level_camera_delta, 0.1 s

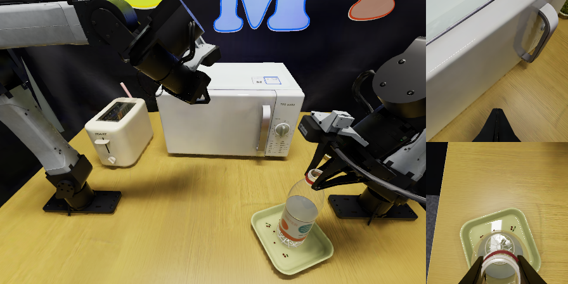R 178 265 233, -57 82 -4, -5 1 100, 25. L -23 208 443, 51 69 50, 70 0 -72, 0. Camera 483, -1 61 79, 100 2 0

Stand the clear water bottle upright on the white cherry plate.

R500500500500500500499 L500500500500500500500
